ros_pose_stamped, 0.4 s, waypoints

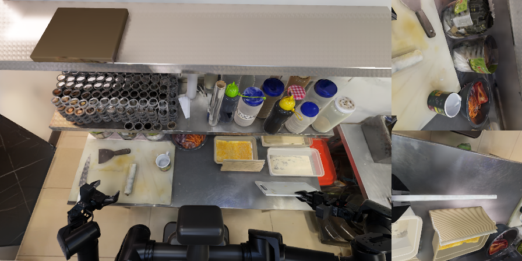R 246 -508 189, 42 60 -68, 85 0 52, 8. L 259 428 236, 76 -32 -57, -41 -91 -3, 107. Camera 75 9 1210, 45 1 -89, 3 -100 0
right_pose: {position: {x: 0.2459, y: -0.5079, z: 0.1888}, orientation: {x: -0.585, y: -0.705, z: -0.399, w: 0.036}}
right_gripper: {position: 0.0077}
left_pose: {position: {x: 0.2589, y: 0.4278, z: 0.2364}, orientation: {x: 0.864, y: -0.192, z: 0.458, w: 0.083}}
left_gripper: {position: 0.1066}

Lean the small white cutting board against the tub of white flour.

right_pose: {position: {x: 0.3260, y: -0.5507, z: 0.2032}, orientation: {x: -0.665, y: -0.676, z: -0.239, w: 0.208}}
right_gripper: {position: 0.0000}
